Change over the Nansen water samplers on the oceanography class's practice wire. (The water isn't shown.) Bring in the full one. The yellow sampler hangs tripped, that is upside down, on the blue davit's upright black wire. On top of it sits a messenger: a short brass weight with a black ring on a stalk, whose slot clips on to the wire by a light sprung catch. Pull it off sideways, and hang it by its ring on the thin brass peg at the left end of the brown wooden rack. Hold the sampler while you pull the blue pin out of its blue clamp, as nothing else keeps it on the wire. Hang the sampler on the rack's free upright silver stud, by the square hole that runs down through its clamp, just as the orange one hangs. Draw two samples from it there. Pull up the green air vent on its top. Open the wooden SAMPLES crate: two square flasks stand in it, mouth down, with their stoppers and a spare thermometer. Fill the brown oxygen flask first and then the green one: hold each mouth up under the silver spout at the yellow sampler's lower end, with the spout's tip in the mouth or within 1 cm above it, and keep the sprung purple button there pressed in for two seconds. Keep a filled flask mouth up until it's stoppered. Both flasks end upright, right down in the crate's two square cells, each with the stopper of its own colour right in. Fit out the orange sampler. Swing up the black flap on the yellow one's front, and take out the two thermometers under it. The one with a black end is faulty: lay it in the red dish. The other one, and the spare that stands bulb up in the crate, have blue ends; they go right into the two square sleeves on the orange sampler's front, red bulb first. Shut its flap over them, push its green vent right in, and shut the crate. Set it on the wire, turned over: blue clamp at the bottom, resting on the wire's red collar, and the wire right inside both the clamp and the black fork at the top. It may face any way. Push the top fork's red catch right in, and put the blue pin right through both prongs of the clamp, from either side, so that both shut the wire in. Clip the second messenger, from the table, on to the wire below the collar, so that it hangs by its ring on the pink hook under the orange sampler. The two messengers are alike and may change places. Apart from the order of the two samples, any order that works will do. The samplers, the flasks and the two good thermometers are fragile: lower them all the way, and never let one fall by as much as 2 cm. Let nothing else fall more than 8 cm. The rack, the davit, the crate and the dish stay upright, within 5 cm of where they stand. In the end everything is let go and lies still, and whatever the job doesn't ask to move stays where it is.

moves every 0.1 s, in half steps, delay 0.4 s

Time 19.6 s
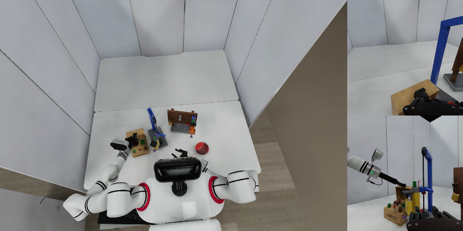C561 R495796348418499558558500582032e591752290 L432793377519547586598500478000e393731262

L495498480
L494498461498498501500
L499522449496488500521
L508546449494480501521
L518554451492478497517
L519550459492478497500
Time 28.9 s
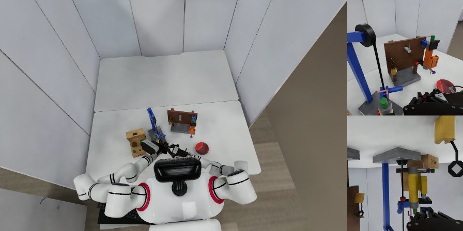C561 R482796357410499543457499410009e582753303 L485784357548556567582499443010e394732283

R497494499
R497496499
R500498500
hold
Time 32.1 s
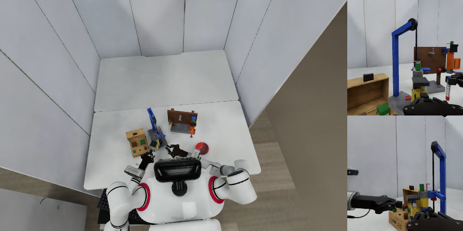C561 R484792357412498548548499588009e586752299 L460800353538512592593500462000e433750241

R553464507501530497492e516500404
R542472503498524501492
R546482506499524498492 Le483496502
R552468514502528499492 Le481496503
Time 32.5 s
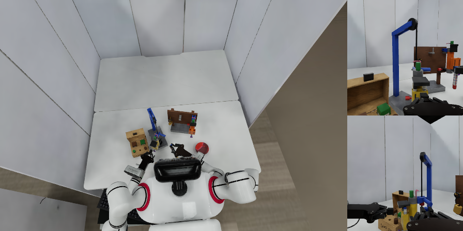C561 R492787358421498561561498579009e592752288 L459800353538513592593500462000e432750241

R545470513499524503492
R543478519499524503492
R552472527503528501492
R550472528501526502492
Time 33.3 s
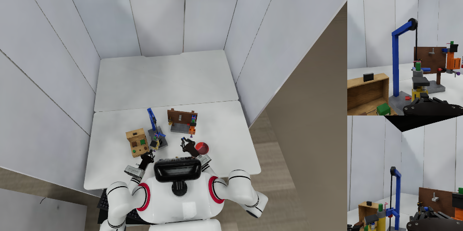C561 R511774364448496585585496552009e589751263 L460800353538513592593500462000e430750241

R526488520501512502492 Le486498503
R532488524501514502492 Le484496504
R532482524502516504492
R523488520501512502492
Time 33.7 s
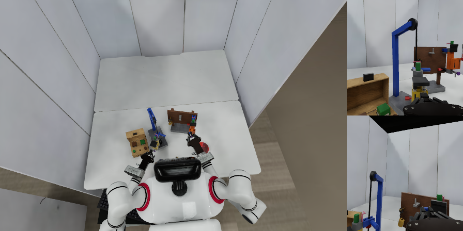C561 R520769371460493592592496539009e585752258 L460800353538513592593500462000e429750241

R519490515501508502492e496504504
R515492512501508502492e499502507
R512492510501506502492
R505496509
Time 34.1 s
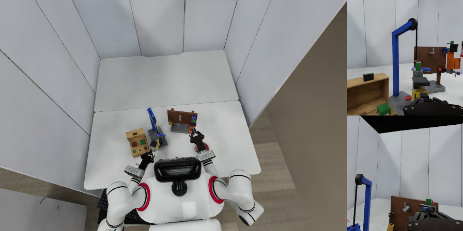C561 R527766376470492595595496530009e582752257 L459800353538513592593500462000e428749241

R501500511
R497504513
R497504513
R498504510 Le488498504
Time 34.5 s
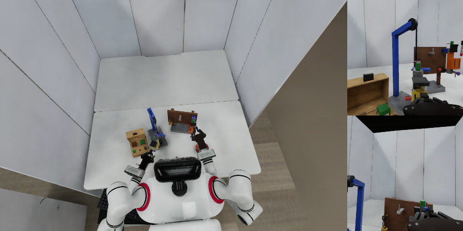C561 R529765377473491596596496527009e581753258 L460800353538513592593500462000e428749241

R497504508 Le487498505
R498502505
hold
hold
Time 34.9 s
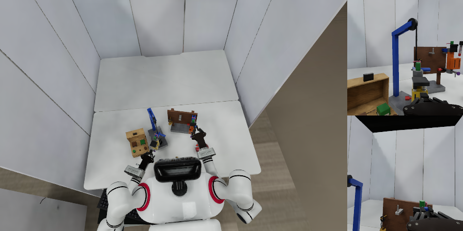C561 R529766379473492596596496527009e580754259 L460800353538513592593500462000e427749242

hold
hold
hold
hold
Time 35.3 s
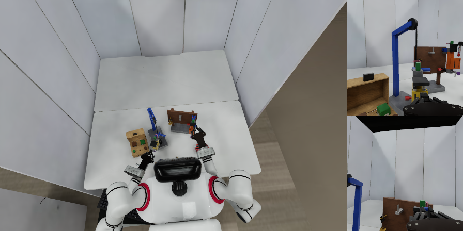C561 R528766380473491596596496527009e580754260 L459800353538513592593500462000e426749242

R500504500
R498508501
R499512503497502499492
R497514504
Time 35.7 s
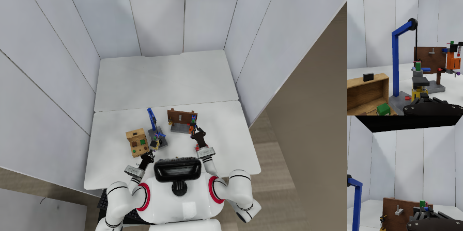C561 R528766380473491596596496527009e580754260 L460800353538513592593500462000e426749242

R499520503494500501492
R502522504492500502492
R502526504492500502492e510500511
R502528504492500502492e512502514
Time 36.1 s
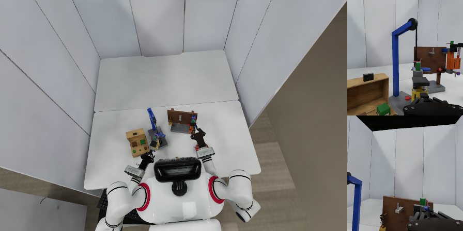C561 R528770380474494596596497526009e580755261 L460800353538513592593500462000e426749242

R499518503
R498516501
R500516500
R500512500
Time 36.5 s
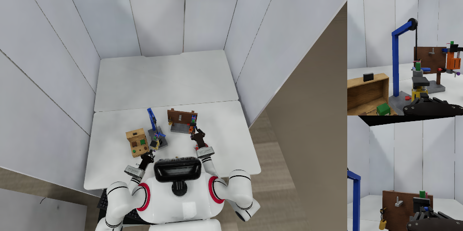C561 R528774381474498597597500526009e580755262 L460800353538513592593500462000e426749242

R498508501499500498492
R498504501
R500506500e511500512
R502508499e514500518
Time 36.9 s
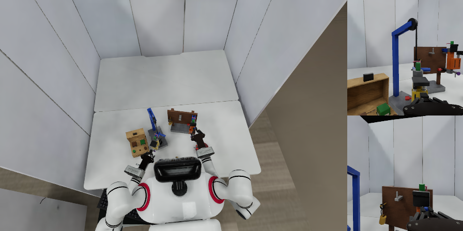C561 R528778381474499596596500526009e581755264 L460800353538513592593500462000e426749242

R502510499
R500506500
hold
hold
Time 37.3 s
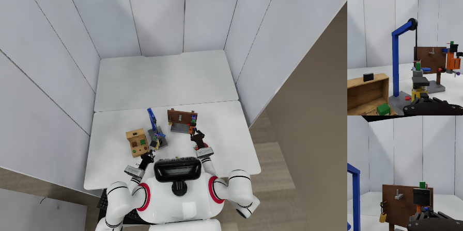C561 R528779381474500597597500526009e581755265 L460800353538513592593500462000e426749242

hold
hold
R500498500500500500514 L503500505
R500500500500500500509 L505500511
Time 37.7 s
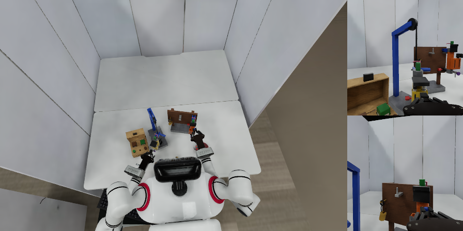C561 R528780382474500597597500526010e582755266 L460800353538513592593500462000e426749242

R504498487500500500506 L509498522
R507496474 L513496529
R494492456500490500509 L508486521
R476492443499480498509 L505480509
R484496463499486498506 L500488500
R478496466499484498500 L497490499
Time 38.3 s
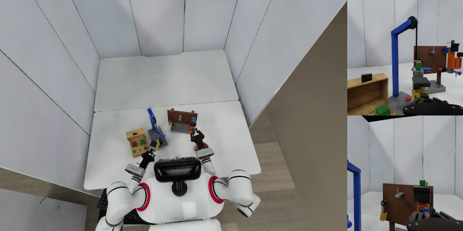C561 R528779379474500596596500526017e584754265 L461800357538513592592500462000e426750243

R461492455499476498500 L499484498
R462494456501476497500 L499482498
R460500457501476497500 L500484500
R453500452501472497500 L502482504
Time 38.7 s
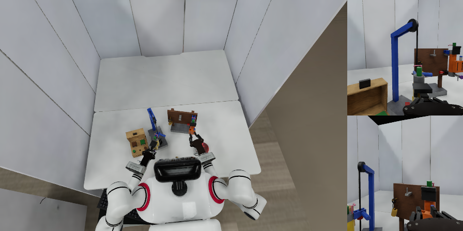C561 R522777369460500592592500540026e591751264 L461796358538513592593500462000e425749243

R460500462499476498500 L504484504
R460508466502476499500 L504486507
R449516461500472500500 L505486509
R457516468501476497500 L504486507
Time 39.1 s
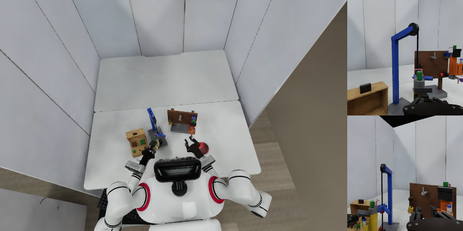C561 R514777360446501584584500554026e596748267 L462793359538513592593500462000e425748242

R457518473502478499500 L506488508
R449528470502474499500 L506488512
R451526473502476499500 L507488514
R450524476503478501500e480514535 L506488512
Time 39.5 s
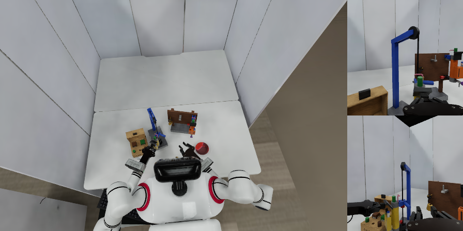C561 R504780352431501572572500569026e599747275 L462790360537513592593500462000e424748242

R445532472501476502500e472518537 L505488511
R446530473501476502500 L507490510
R450524476501476502500 L505492509
R451524478503478501500 L505492509
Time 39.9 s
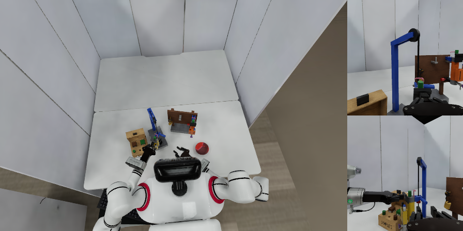C561 R495786347421501561561500579026e598749283 L463789363537513592593500462000e423748242

R469514487503488501500e474512511 L504492504
R487500496e490508494 L503496501
L498502492
R503504501 L494504483
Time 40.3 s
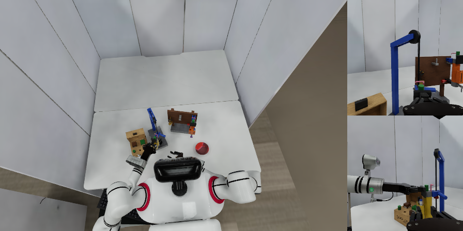C561 R486793342412501547547500588026e593752290 L464787364538513592593500462000e423748243

L486516471
L480524465
Re498504483 L486518476
Re497504481 L489518492500500500519
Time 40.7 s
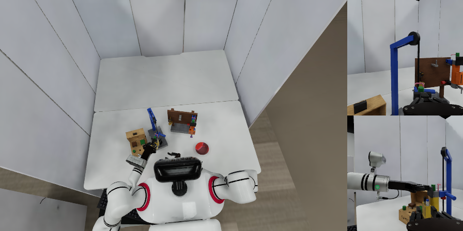C561 R484793341411499546546500589026e590753291 L464786363538512592592500462000e423748242

R498502496 L490524498500500500519
L490526503500498500515
L495514503
L496508502
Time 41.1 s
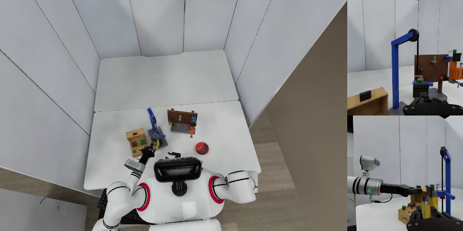C561 R484793341411500546546500589026e590753289 L461791359538513592592500462009e423747241

L496508502
L497508504e492502511
L496508504e492502511
L496508502
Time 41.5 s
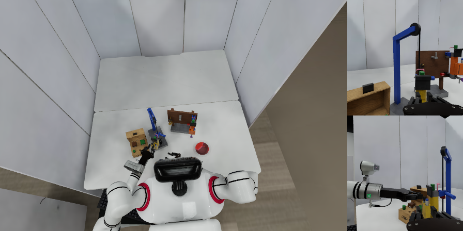C561 R484793341411500546546500589026e590753289 L459795359538513592593500462018e423748243

L496510500
L496508502
L499502503
hold
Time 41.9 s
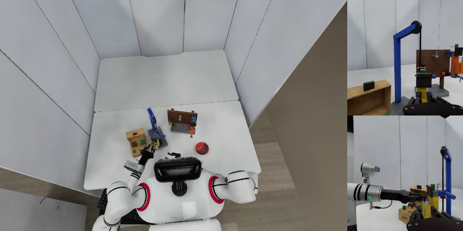C561 R484793341411500546546500589026e590753289 L459797359537513592593500462018e423749244

hold
hold
L503498505
L502500508
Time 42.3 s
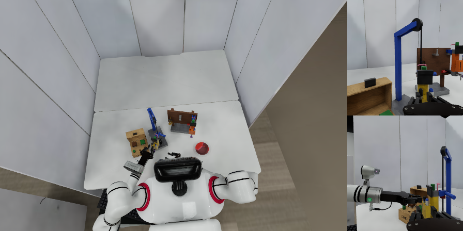C561 R484793341411500546546500589026e590753288 L458798359537513592593500462018e423749245

L504502516500502500500
L506504521
L506502521
L506502517500502500500
L503502510500502500482
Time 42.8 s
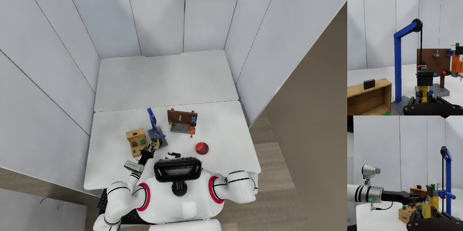C561 R484793341411500546546500589026e590753288 L459798361538513592592500462018e423750247

L500502504500500500482
L498502501500500500490
L499502498500500500491
L499502498500500500491
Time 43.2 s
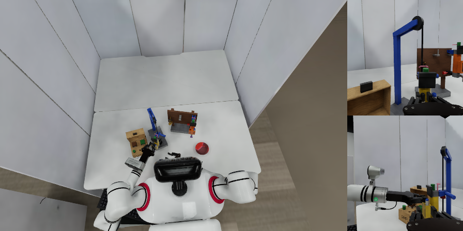C561 R484793341411500546546500589026e590753288 L460798364539512591592501460009e422751249

hold
L497498499
L498494501
L499482498
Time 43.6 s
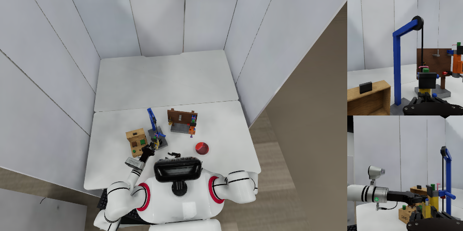C561 R484793341411500546546500589026e590753288 L460798364539512591592501460009e422751249

L499476498
L499470498
L498468496
L500466496
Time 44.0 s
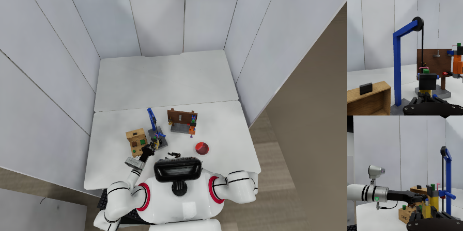C561 R484793341411500546546500589026e590753288 L460796364539512591592501461009e422750249

L500466496
L495468487
L491470478
L499490453494502492491
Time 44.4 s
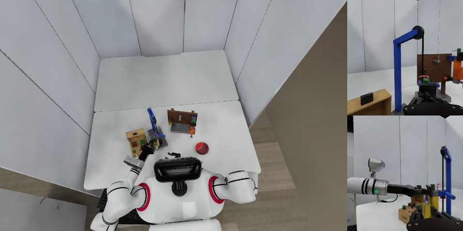C561 R484793341411500546546500589026e590753288 L460788364539512591592501461009e419748245

L509502435489504483491
L510506444491502487491
R496500502 L528508461491504482491
R495500503 L545510468487506475491
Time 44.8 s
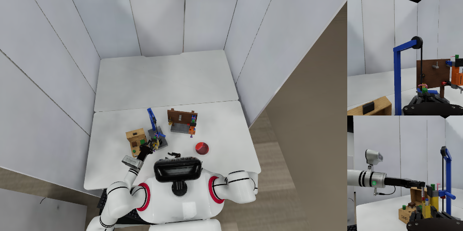C561 R484793341411500546546500589026e590753288 L461783358541512591591496460009e417744240

R495500503 L541510475487506479491
R492500506 L534506487492504484491
R488500508 L532508493494504488491e510508502
R487500509 L530506498494504488491
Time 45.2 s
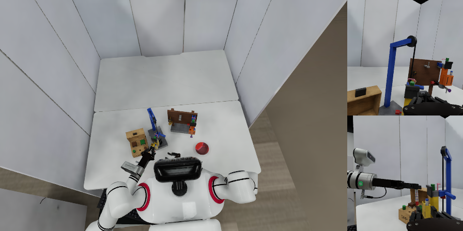C561 R483793342411500546546500589026e590753289 L466785351545513589589481458009e417741236

R490502507 L523502497496502493491
R490500507 L513500498
R488500508 L504498500
R488500508
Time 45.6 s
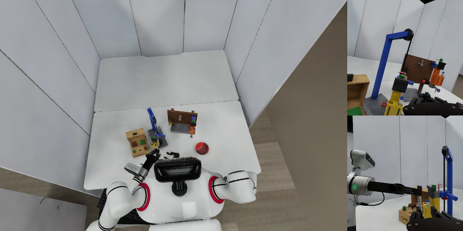C561 R481793343411500546546500589026e588754289 L472787349548514587585470457009e418742237

R490500507
R492500506
R492500506
R492502506
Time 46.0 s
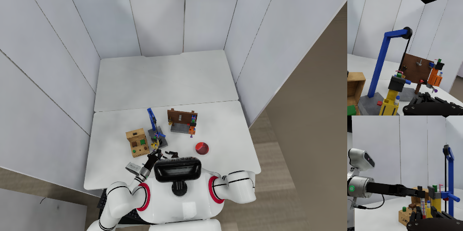C561 R479793344411500546546500589026e587754290 L473787349549514586585469457009e418743237

R492502506
R496500504
hold
hold
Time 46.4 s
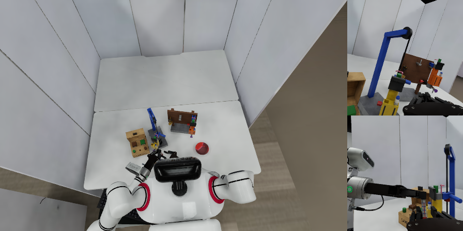C561 R478793345411500546546500589026e586755291 L473787349549514586585469457009e418743237

hold
hold
hold
hold
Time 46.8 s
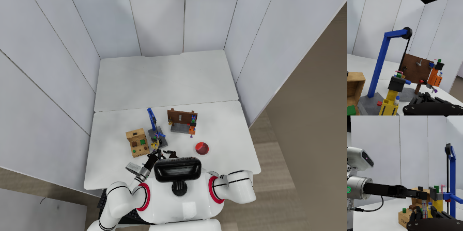C561 R477793345411500546546500589026e585755291 L473787349549514586585469457009e418743237

R497502504
R495502503
R488500506
R479500508498500501500
R482498509
R485498505
R491500505498500501474
R496500500498500501474
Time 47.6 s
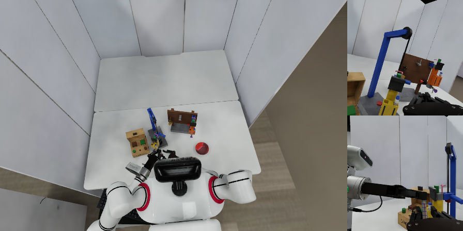C561 R475793347411500546546500589026e584756292 L473787349549514586585469457009e418743237

R500500500498500501486
R500502500498500501492
R500502500500500500492
R500500500500500500492
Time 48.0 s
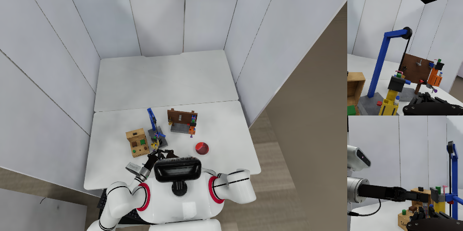C561 R473793347411500546546501589009e582756293 L474787349549514586585469457009e418743237

hold
hold
L500500500500500500514
L500500500500500500513
